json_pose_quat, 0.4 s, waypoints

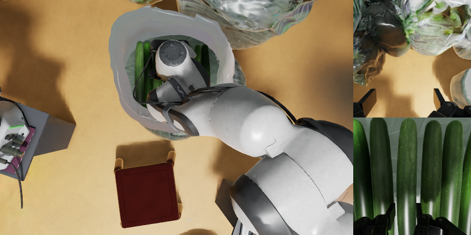R 348 23 426, 0 0 -100, 35 -94 0, 37. L 350 536 888, 46 2 -89, 2 -100 -2, 88. Camera 169 -14 1431, 5 -4 -100, 35 -94 6
{"right": {"position": [0.348, 0.023, 0.426], "rotation": [0.000, -0.984, -0.176, -0.001], "gripper": 0.037}, "left": {"position": [0.350, 0.536, 0.888], "rotation": [0.011, -0.972, -0.005, -0.236], "gripper": 0.088}}

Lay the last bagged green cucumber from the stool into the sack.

{"right": {"position": [0.347, 0.022, 0.425], "rotation": [0.001, -0.985, -0.171, 0.003], "gripper": 0.047}}
